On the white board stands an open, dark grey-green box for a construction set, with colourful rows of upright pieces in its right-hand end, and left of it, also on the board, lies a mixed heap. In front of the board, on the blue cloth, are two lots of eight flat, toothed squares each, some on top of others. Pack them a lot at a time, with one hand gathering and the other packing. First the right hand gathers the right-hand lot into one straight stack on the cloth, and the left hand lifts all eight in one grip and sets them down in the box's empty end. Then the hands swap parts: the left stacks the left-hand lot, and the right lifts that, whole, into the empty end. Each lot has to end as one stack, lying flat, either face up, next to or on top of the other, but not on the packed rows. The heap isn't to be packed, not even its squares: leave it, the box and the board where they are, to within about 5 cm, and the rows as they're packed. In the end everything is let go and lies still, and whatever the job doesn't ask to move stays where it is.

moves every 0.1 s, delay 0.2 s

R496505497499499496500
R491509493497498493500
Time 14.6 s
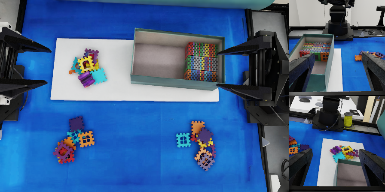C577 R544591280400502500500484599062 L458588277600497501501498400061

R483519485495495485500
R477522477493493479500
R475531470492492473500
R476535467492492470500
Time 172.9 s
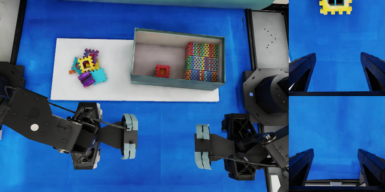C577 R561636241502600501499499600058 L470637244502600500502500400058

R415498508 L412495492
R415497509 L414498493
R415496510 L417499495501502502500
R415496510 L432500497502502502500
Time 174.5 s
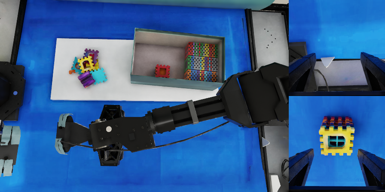C577 R488648245504600500499500600058 L417633237502600499500499400058

R496486502499501503500
R497488501
R499491500
R499495501
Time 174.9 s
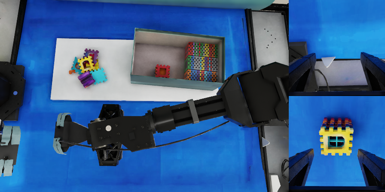C577 R487646246503600500499500600058 L417633237502600499500499400058

R500498499
hold
hold
hold
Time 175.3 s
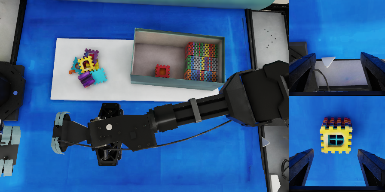C577 R487644246501600500499500600058 L417633237502600499500499400058

R503511500
R504521500
R504531499
R503535500
R503538500
R503541500
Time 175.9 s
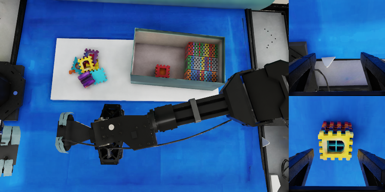C577 R487650246500600499499501600058 L417633237502600499500499400058

R505539501501500497500
R506534500501500496500
R506526500501500496500
R506521500501500496500
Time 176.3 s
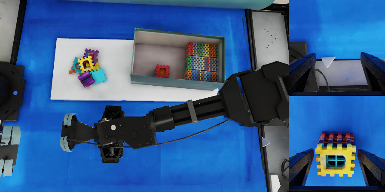C577 R486657246498600499499501600058 L417633237502600499500499400058

R506518500501500496500
R506518501501500496500
R506518501501500496500
R506517500501501496500
R505513500
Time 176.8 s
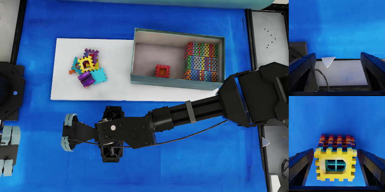C577 R486659246498600499499501600058 L417633237502600499500499400058

R503508500
R502504500
R501502500
hold
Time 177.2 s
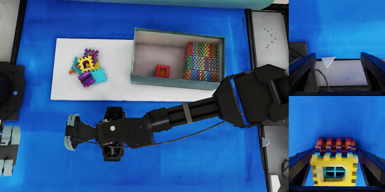C577 R487662246501600500500500600058 L417633237502600499500499400058

hold
R500500500500500500491
R500501501500500500491
R501501500500500500481
R501501498499500500485
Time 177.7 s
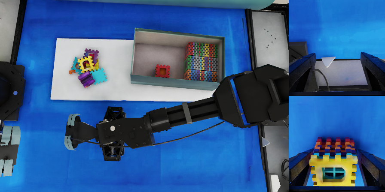C577 R487662246501600500500500600053 L417633237502600499500499400058

R501500499499500500490
R501500498499499500490
R500500498499500500490
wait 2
R501492499
R501484499500501500490
R502468501499509500490
R500452502499516502490
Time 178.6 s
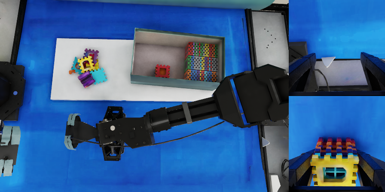C577 R488662246502600500501500600047 L417633237502600499500499400058

R498434505499522504490
R496423508499526506490
R503428519499530505490
R508435530500532505490
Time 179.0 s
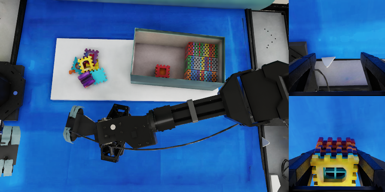C577 R491652247506600501522498598047 L417633237502600499500499400058

R516448541500532504490
R522460547500532504490
R526470552500532503490
R527475553500531503490
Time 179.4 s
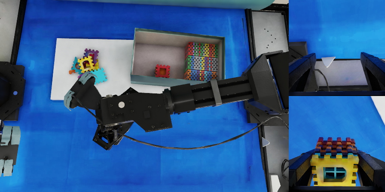C577 R496634259504600500562497578047 L417633237502600499500499400058

R528480555500529503490
R529485555500527503490
R531490556500526502490
R531492557501526502490
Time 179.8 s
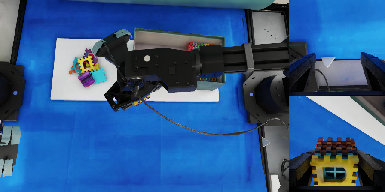C577 R505630278503600499587497550047 L417633237502600499500499400058

R531493556501526502490
R531494556501525502490
R528494552501523502490
R526495547501521502490
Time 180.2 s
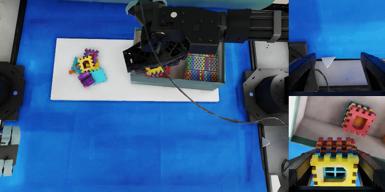C577 R515629298503600499598497519047 L417633237502600499500499400058

R519495535500515502490
R514495526501511502490
R507495514501506501490
R503495505
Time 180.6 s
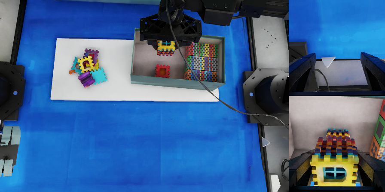C577 R522629312502600499600498498047 L417633237502600499500499400058

R501496502
R500495501
R500495501
R500496501
R500497501
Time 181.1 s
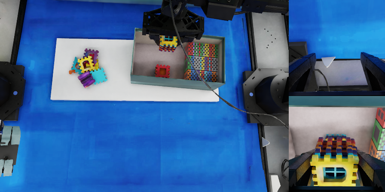C577 R523629313502600499600498496047 L417633237502600499500499400058

hold
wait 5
R501509503500501500490
R501517506500502500490
R501532505
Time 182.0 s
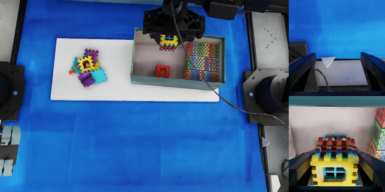C577 R523629313501600500600499496047 L417633237502600499500499400058

R502545504
R503555502
R502556501
R502551501
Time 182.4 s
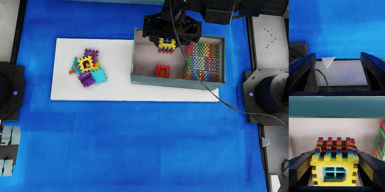C577 R523637314499600500600501495047 L417633237502600499500499400058

R502544501
R503535501
R504529500
R504520500
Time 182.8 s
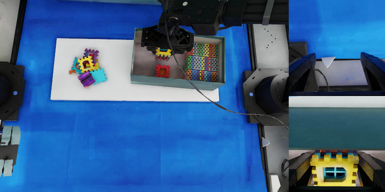C577 R522651314499600500600501494047 L417633237502600499500499400058

R504514500
R504510500
R505509499
R505509500
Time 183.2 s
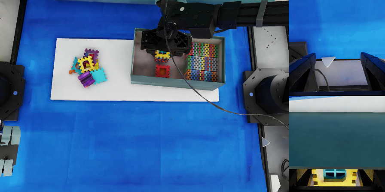C577 R522655315499600500600501494047 L417633237502600499500499400058

R505510500
R503507500
R502504501
R501502501
hold
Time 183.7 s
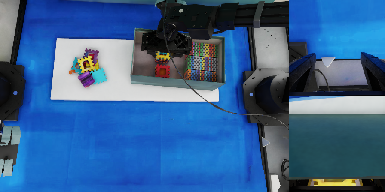C577 R523656314501600500600499494047 L417633237502600499500499400058

hold
hold
R500501500499500500514
hold
R500499500500500500512
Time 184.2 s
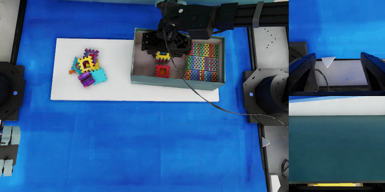C577 R523657315501600500600499494048 L417633237502600499500499400058

hold
R499488499
R500477499
R498460500
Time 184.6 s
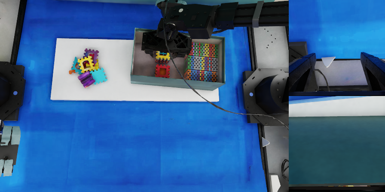C577 R524657315502600499600498493061 L417633237502600499500499400058

R495446501501500503500
R495431501501500504500
R496421501501500503500
R520432494501494503500
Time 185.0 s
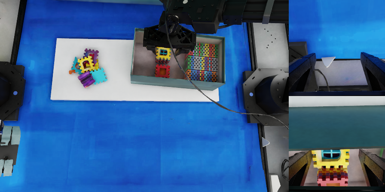C577 R525644314504600498600496493061 L417633237502600499500499400058

R544449486501488503500
R562465481501485503500
R570475479500485502500
R570481479500485501500
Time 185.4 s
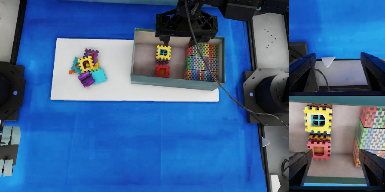C577 R537625311502600499600499506061 L417633237502600499500499400058

R568484479500485501500
R554488483500488501500
R541491487500491500500
R522497493500496499500
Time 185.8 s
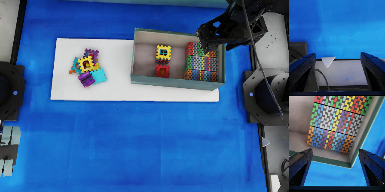C577 R558620305500600499597500523061 L417633237502600499500499400058

R509500496
R502501499
hold
hold
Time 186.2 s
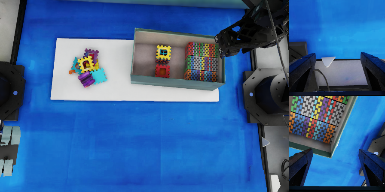C577 R566618302500600499596500528061 L417633237502600499500499400058

hold
hold
hold
hold
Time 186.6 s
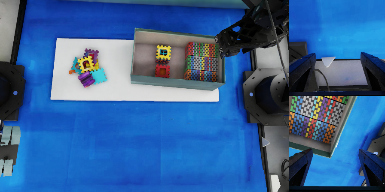C577 R566618302500600499596500528061 L417633237502600499500499400058

hold
hold
hold
hold
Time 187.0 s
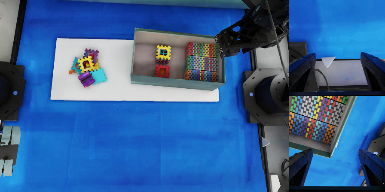C577 R566618302501600499596500528061 L417633237502600499500499400058

hold
hold
hold
hold
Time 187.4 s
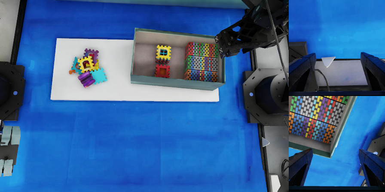C577 R566618302501600499596500528061 L417633237502600499500499400058

done
